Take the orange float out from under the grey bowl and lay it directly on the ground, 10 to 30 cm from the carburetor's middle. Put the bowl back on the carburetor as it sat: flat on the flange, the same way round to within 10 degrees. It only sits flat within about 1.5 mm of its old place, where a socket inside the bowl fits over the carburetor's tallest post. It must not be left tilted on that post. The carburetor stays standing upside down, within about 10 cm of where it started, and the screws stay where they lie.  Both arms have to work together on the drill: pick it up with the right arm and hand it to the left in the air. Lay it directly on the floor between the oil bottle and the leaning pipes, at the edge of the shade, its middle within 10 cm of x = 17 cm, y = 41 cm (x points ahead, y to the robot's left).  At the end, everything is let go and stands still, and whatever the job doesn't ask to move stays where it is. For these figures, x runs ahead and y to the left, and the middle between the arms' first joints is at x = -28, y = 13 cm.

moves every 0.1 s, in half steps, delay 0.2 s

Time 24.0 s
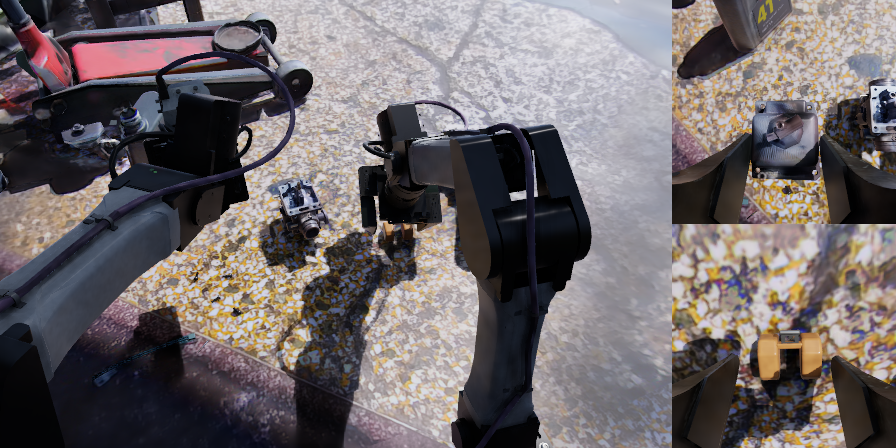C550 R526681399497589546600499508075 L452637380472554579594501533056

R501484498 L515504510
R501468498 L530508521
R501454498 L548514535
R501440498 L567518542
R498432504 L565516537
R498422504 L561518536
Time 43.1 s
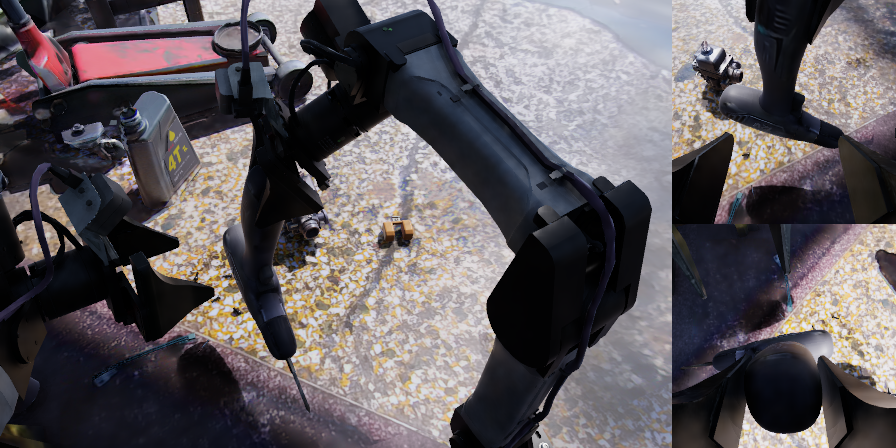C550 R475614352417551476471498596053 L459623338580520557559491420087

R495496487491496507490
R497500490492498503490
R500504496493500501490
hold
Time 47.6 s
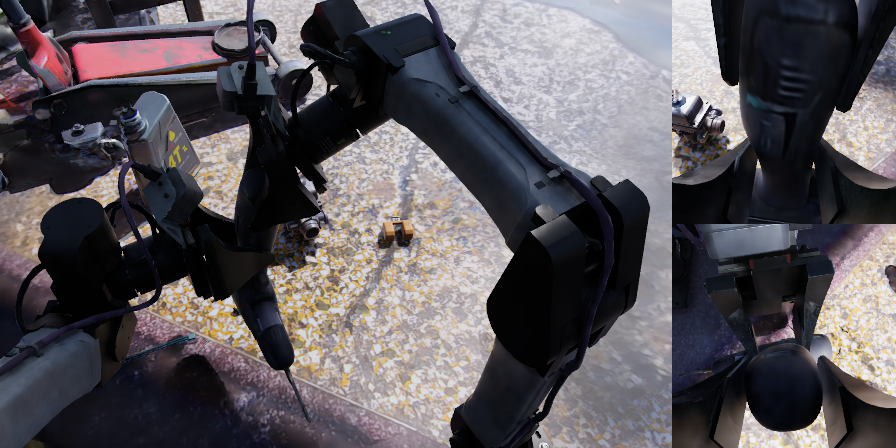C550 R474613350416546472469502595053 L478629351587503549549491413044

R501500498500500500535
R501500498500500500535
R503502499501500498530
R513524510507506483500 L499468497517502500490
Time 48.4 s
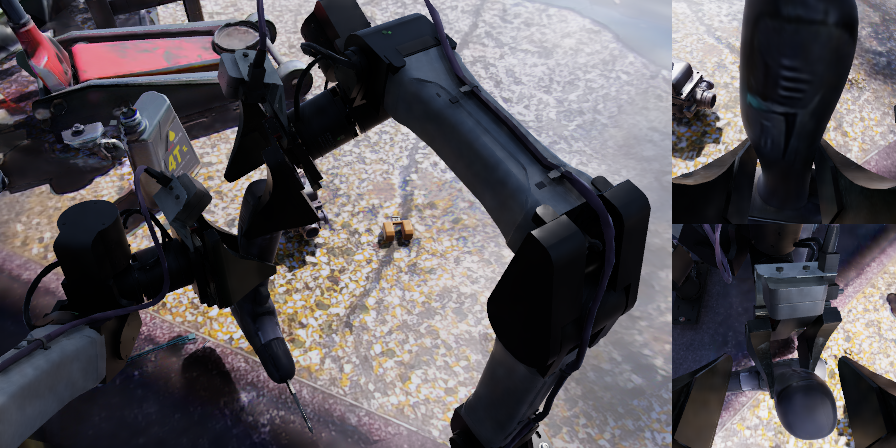C550 R472608347413536467465502594087 L477637351585511551552480417044

R553530530508520481500 L476450484525490497490
R576526535506528481500 L458462476517480496490
R594528540502536479500 L439476480509468495490
R584538532498534478500 L441486491504468495490
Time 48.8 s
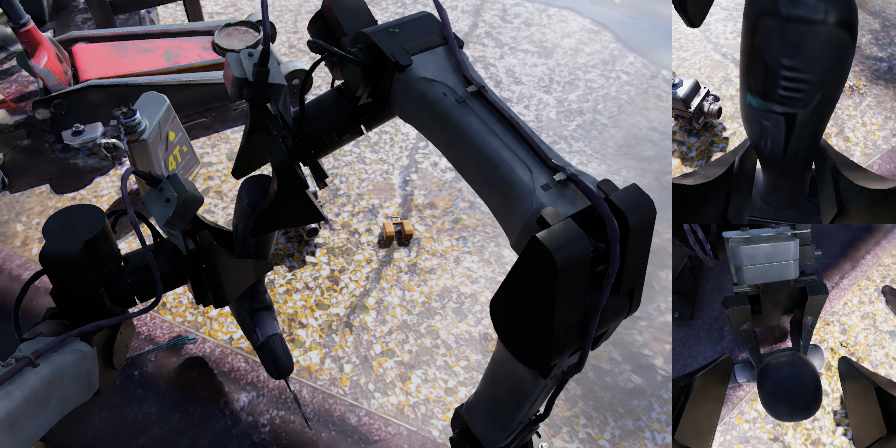C550 R476607350412538473471499596087 L475631348584506554554488417044

R580544531495538474500 L435494501500458494490
R578546532492542471500 L425504510497450492490
R580544537489550468500 L413514518493442491490
R578542541489556468500 L405518526491436490490
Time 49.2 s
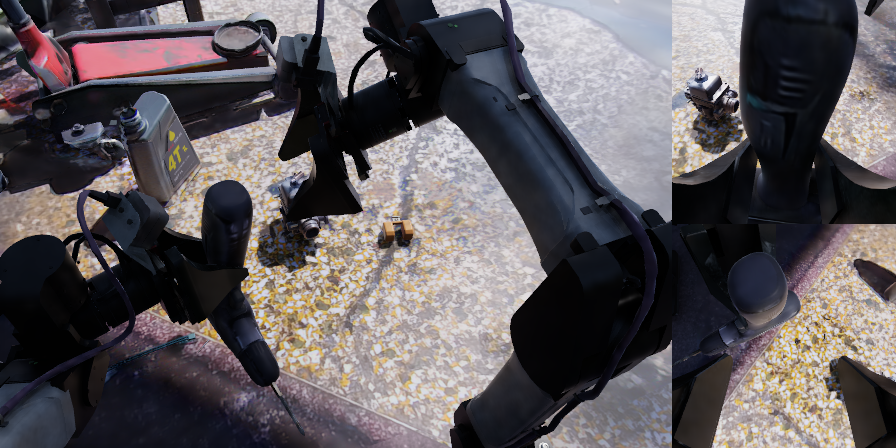C550 R488607354410542489487498599087 L467628344576502565565490425044

R574544541488558467500 L405518537491434490490
R573542549489560468500 L404516541494434489490
R572540555491562468500 L402512540496432490490
R575538561493562469500 L400508539497432490490
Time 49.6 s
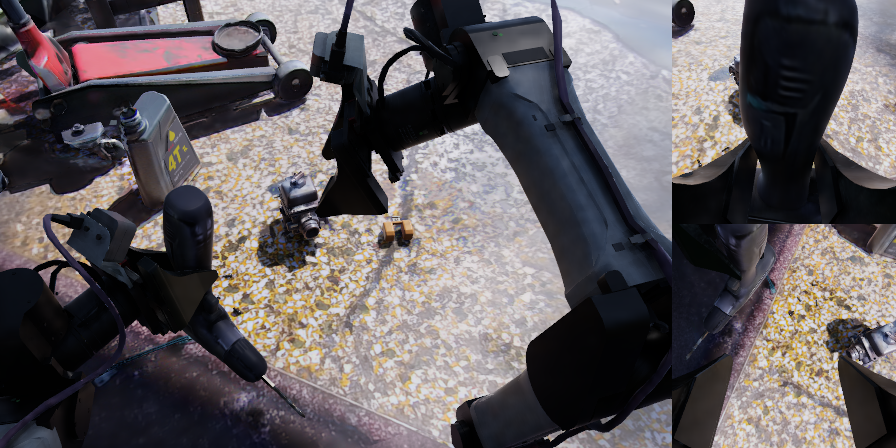C550 R497607356414550507510503599087 L456633345557505582582484445044

R575538559493562469500 L398500538501432492490
R575536559495562470500 L396494538506432491490
R565534552496554472500 L393490534507430492490
R558532549496546477500 L393486534509430493490
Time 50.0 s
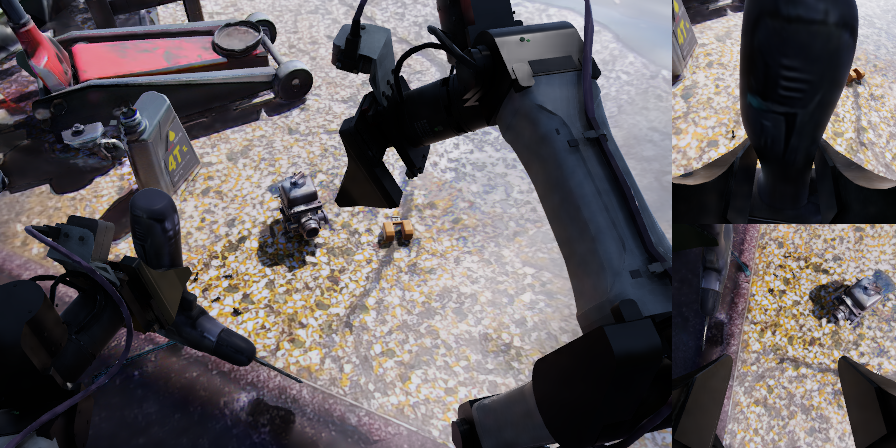C550 R505609361422558525533505594087 L445638349532511594593479471044

R545530542498536480500 L391484534509430493490
R536528538500528483500 L393484534512430492490
R530526534502520486500 L394486532512430492490
R526524532503516486500 L395482531516430493490
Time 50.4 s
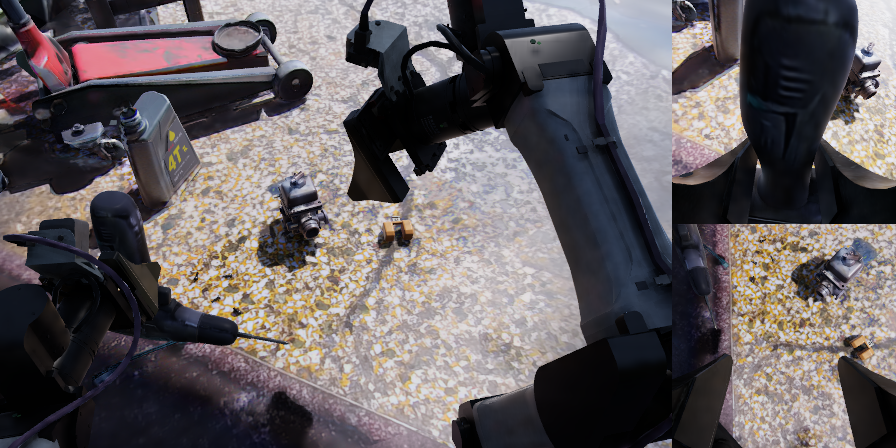C550 R509610363429563533546505589087 L432643351504516599598478500044

R525522529503516486500 L395472529519432495490
R525522529503516488500 L400464528525432497490
R524520527503514488500 L400454528529432499490
R520514521502510490500 L402446529534430501490
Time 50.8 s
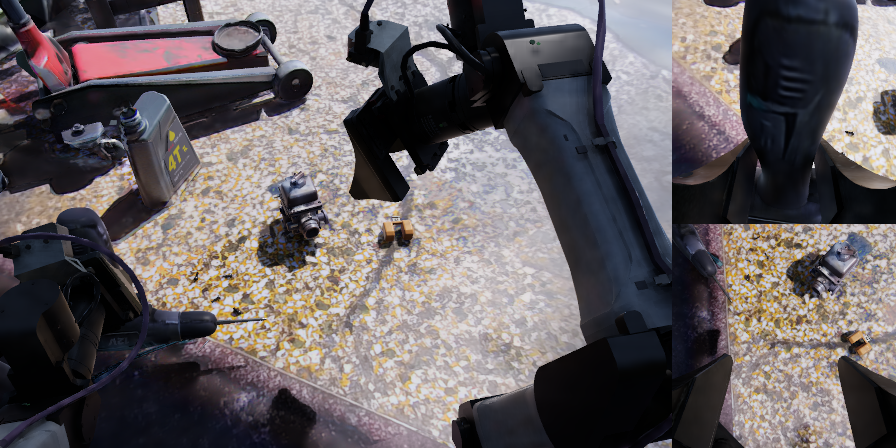C550 R510611364431564535548504588087 L420652350476528593593479530044

R512508513503506493500 L401442525538430502490
R505506509 L400438524540430503490
R503506503 L402440523540430503490
L404442524540430503490
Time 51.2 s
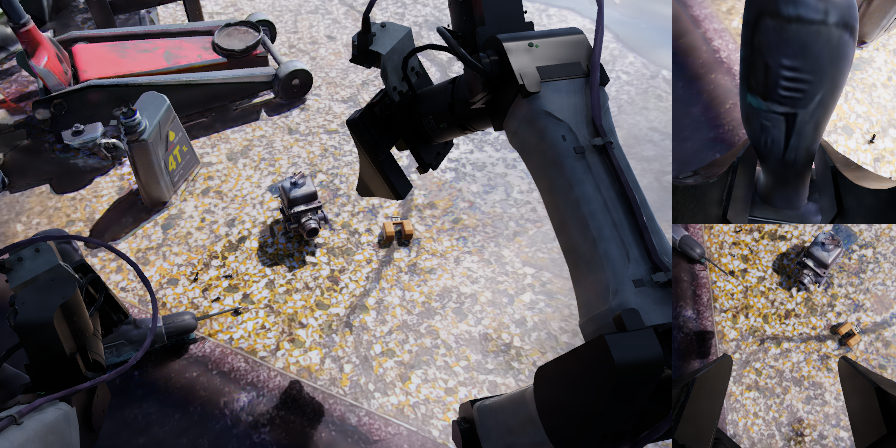C550 R512612367436566539552500585087 L410660349453533582582484554044

L418452527536440502490
L429464525532450500490
L443482522523462496490
L455500521516470493490
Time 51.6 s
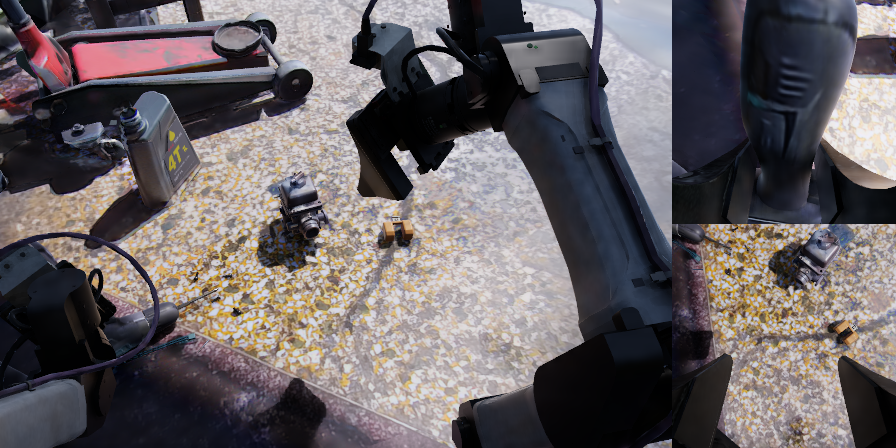C550 R513612367436566539552500585087 L403663349437533571569482570044

L457510521502476484490
L459518520490478477490
L465526518478482469490
L469532518472486467490
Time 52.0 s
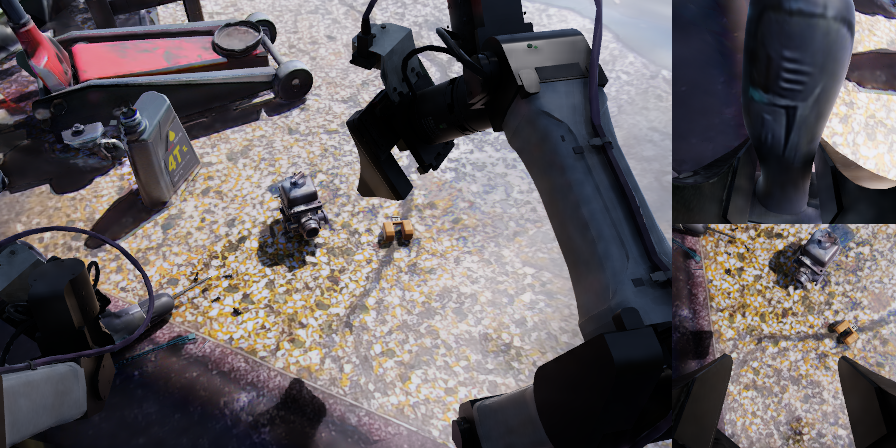C550 R513612367436566539552500585087 L399665351435538566563479575044

L474536517468488463490
L476538516466488462490
L477538514462490461490
L478538511460490460490
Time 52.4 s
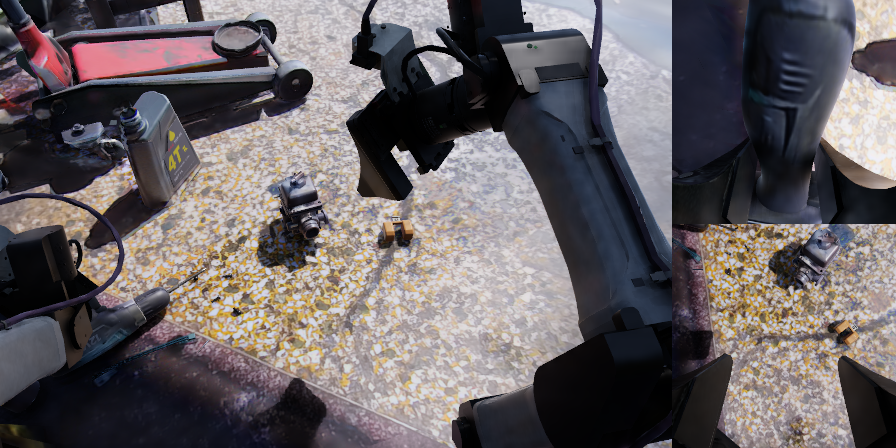C550 R513612367436566539552500585087 L396668354441559556557481580044

L480540507458490461490
L481544503456490460490
L479548504454492460490
L476552501450494458490
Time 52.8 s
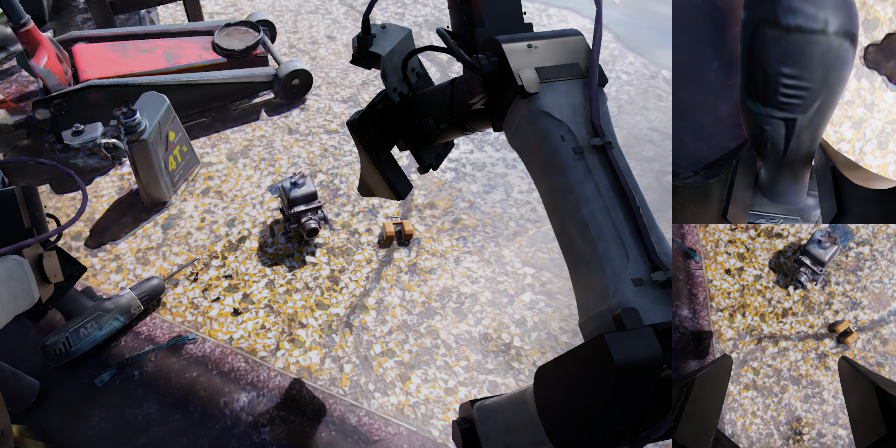C550 R513612367436566539552500585087 L392670359453576544553484583044

L475554498449494460490
L480552490450494463490
L495548474456496469490
L504548463459498473490
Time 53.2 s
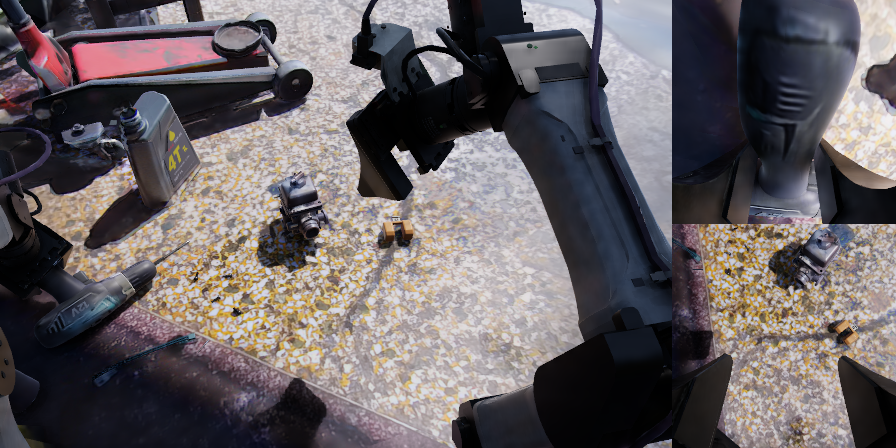C550 R513612367436566539552500585087 L386673368465588532549488586044

L509548456460500475490
L508548458462500478490
L507548457465500479490
L506548459466500482490
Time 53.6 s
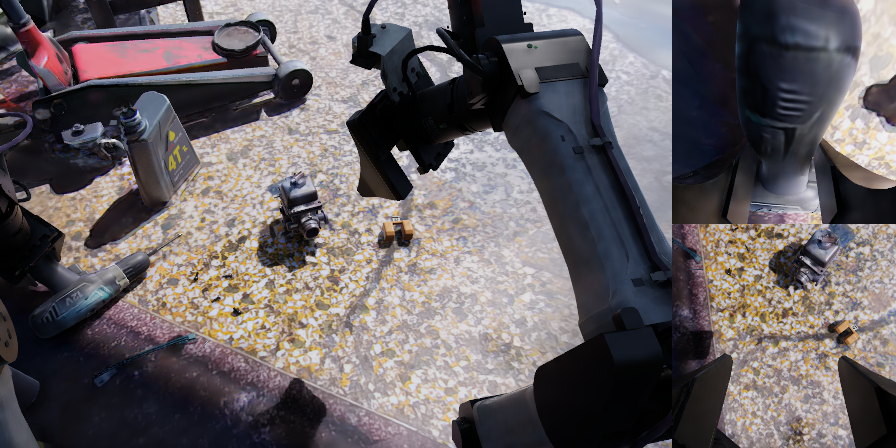C550 R513612367436566539552500585087 L384675370472592526548490587044

L503548460468500483490
L501548461467500485490
L500550463467498485490
L501548460469498485490
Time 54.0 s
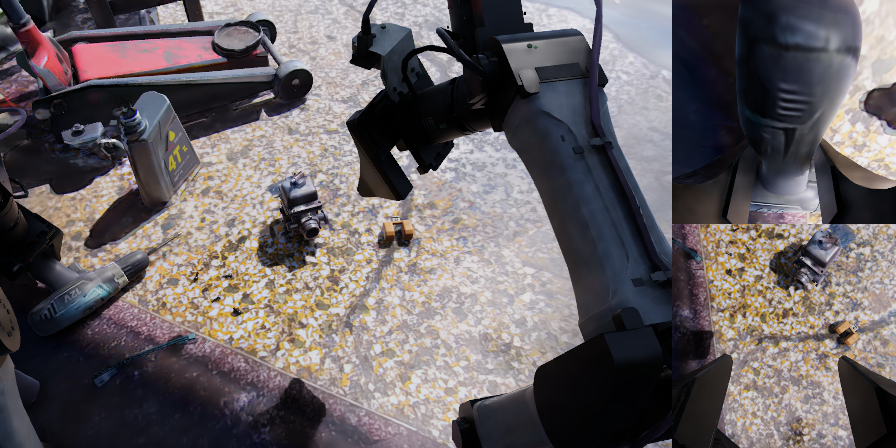C550 R512612367436566539552500585087 L383676371476594522548492587044

L503546456472498489490
L507544451474498489490
L507544451474498489490
L507544451474498489490
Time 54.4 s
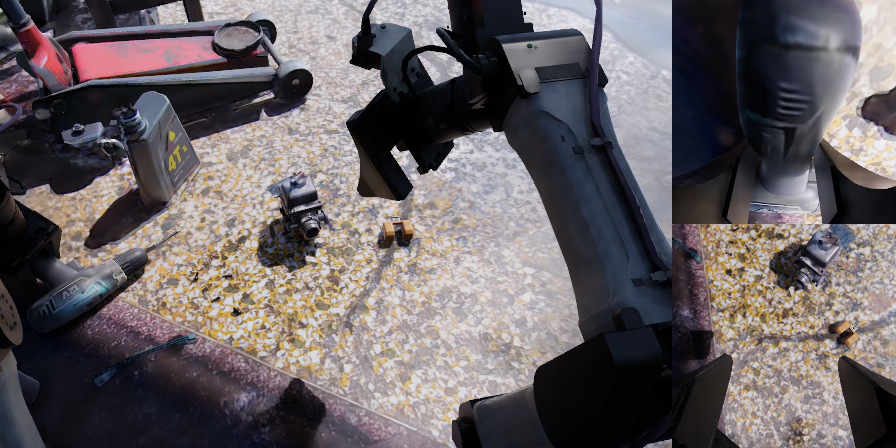C550 R512612367436566539552500585087 L382676372477595521548492587044

L507544451474498489490
L509544452473500491490
L511540453473500491490
L513536453474500494490
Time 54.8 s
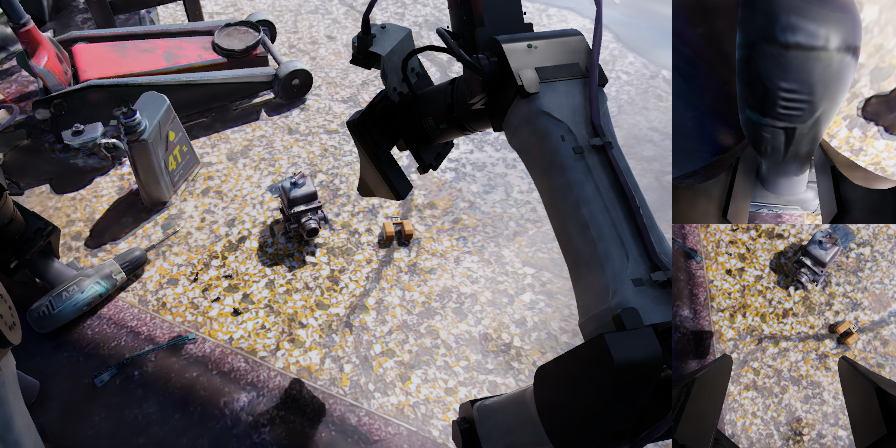C550 R512612367436566539552500585087 L382677372479595521547491588044

L515532452474500494490
L514526454476500495490
L516522455478502495490
L516520455478502495490
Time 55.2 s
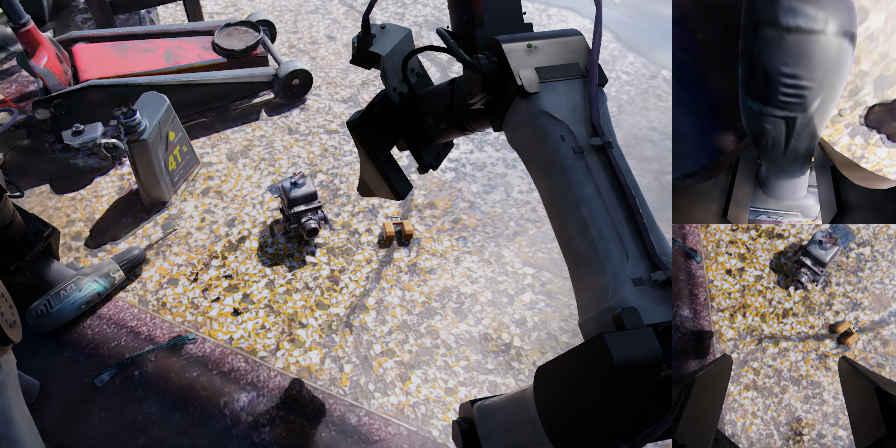C550 R512612367436566539552500585087 L381679372479596520546492588044

L517516457481504494490
L517512459481504494490
L516508466485504494490
L514504477491504496490
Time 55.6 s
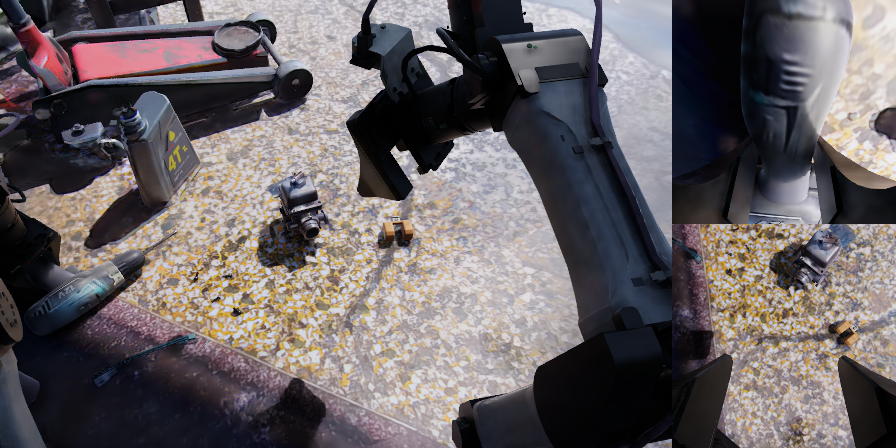C550 R512612367436566539552500585087 L381681370479597515546496589044

L511498489
L510498491
L504498495498500499540
L498500499500500500540
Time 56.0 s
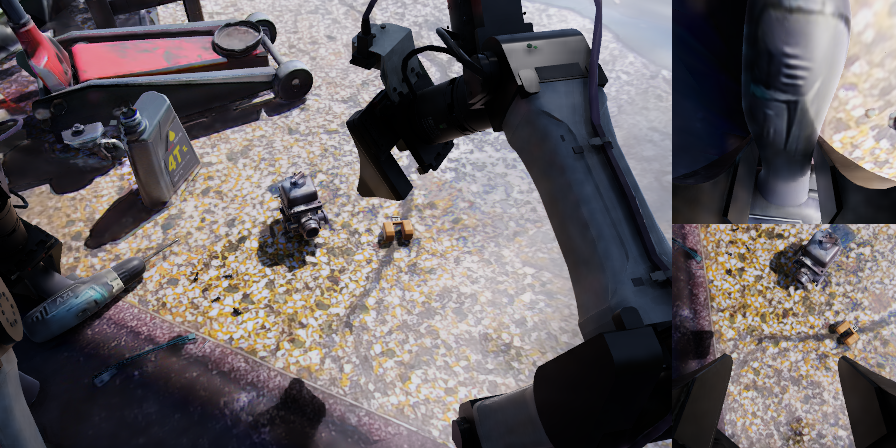C550 R512612367436566539552500585087 L382682368480597513546498589044

L497498501500498500540
L490494524512496503507
L488476536517494507500
L486460540521494511500
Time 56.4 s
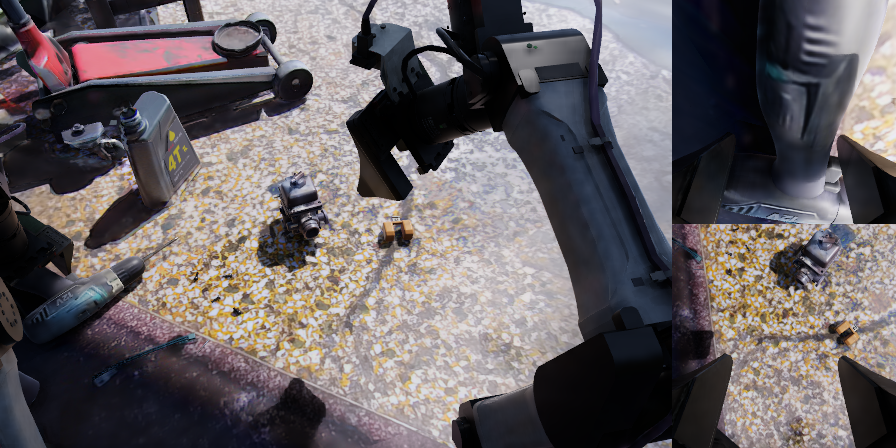C550 R512612367436566539552500585087 L383682363482598505549504587086

L486424540523494518500
L484388539527494524500
L483358543530496527500
L484344550534496529500
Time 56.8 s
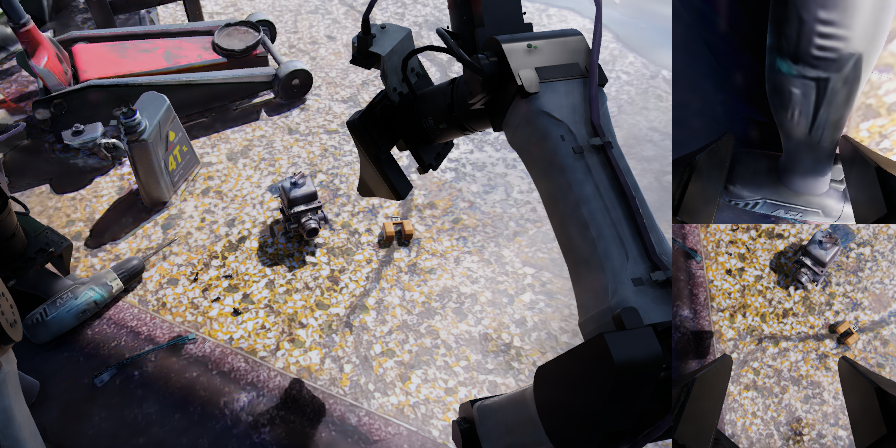C550 R512612367436566539552500585087 L383679362479598504548507587087

L483364553534496527500
L484390550531496524500
L488426545528496516500
L487446549527494513500
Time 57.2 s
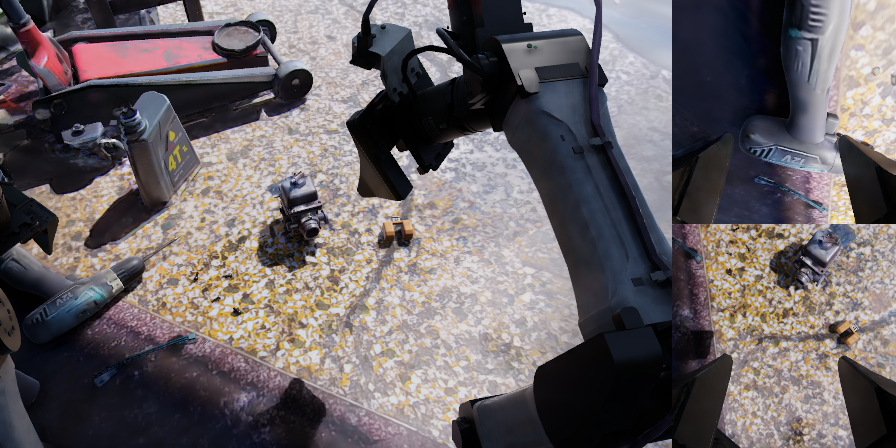C550 R512612367436566539552500585087 L382662362470595509549508587087

L486454550528494511500
L486454555530494510500
L486454557530494510500
L487454559532494511500
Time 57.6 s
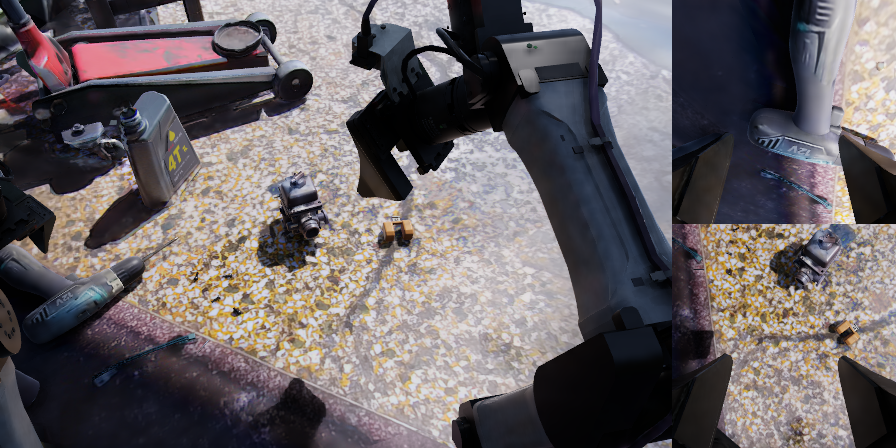C550 R512612367436566539552500585087 L382661361469595507549510587087

L486460555530494510500
L488470545525494508500
L489480539521496506500
L487490531516496504500
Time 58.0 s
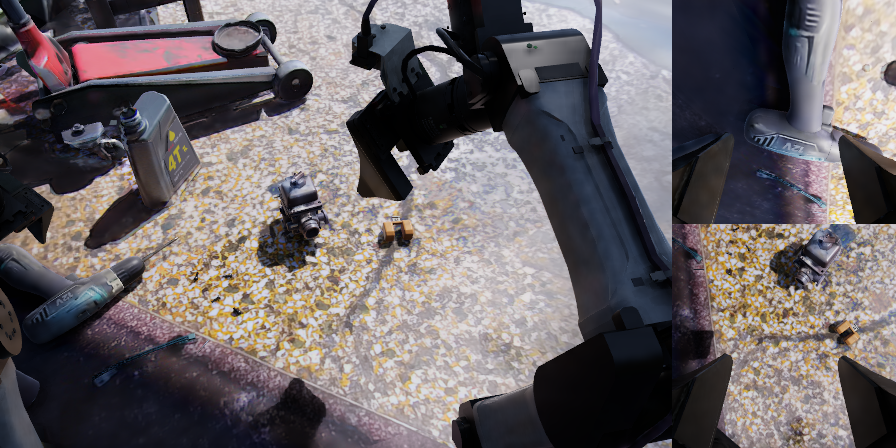C550 R512612367436566539552500585087 L382657364467593512548506587087

L491496522510498502500
L497500514506500500500
L499502508
L501506503
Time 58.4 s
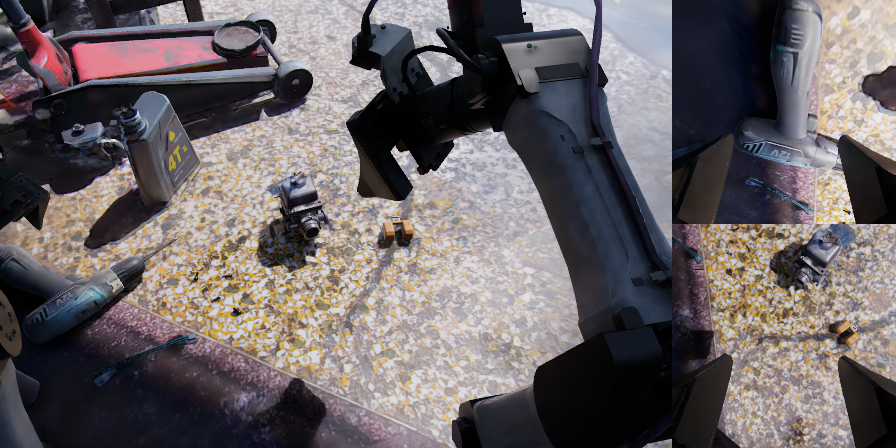C550 R512612367436566539552500585087 L381655368464592518547501589087

L503506499
L503508497
L503508497
L503506497
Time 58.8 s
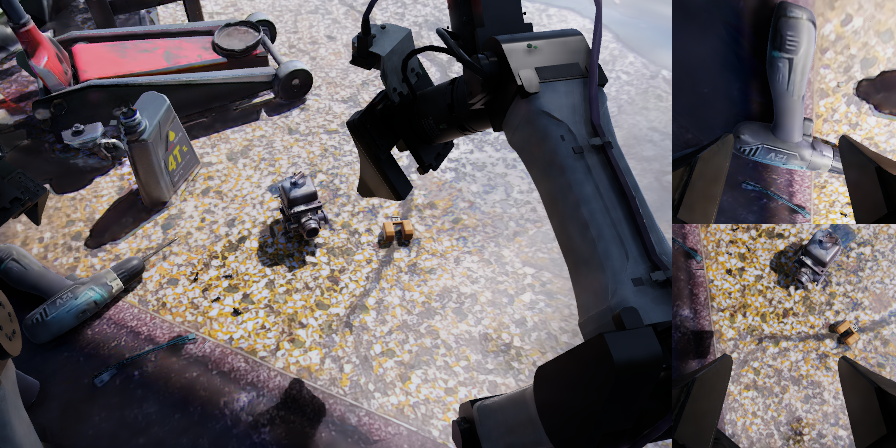C550 R512612367436566539552500585087 L380655368464591519547500589087

L503506497
L503506497
L502506496
L502506496
L502506496
L500506496
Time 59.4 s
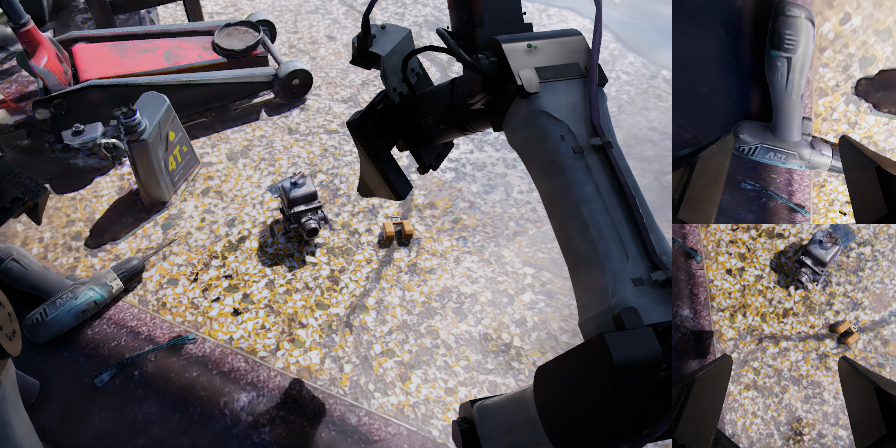C550 R512612367436566539552500585087 L381655368464591519547500588087

L500506496
L500506496
L502506496
L502506496
L502506496
L502506496
L502504496
L501504498
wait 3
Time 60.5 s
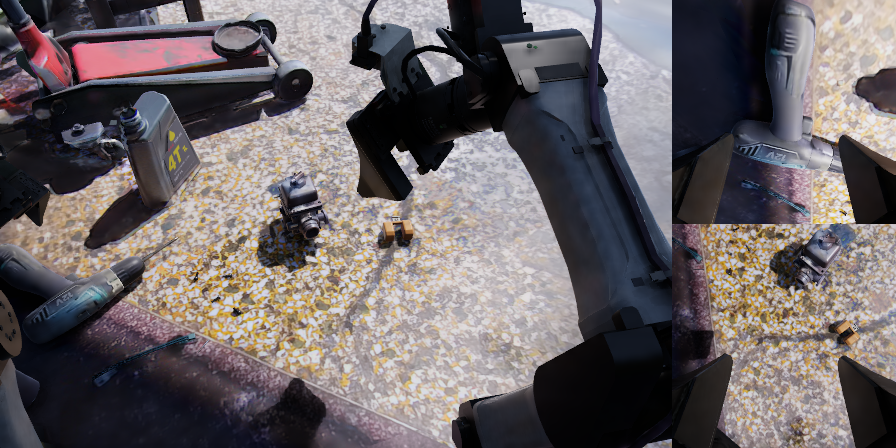C550 R512612367436566539552500585087 L381655368464592519547500588087

done
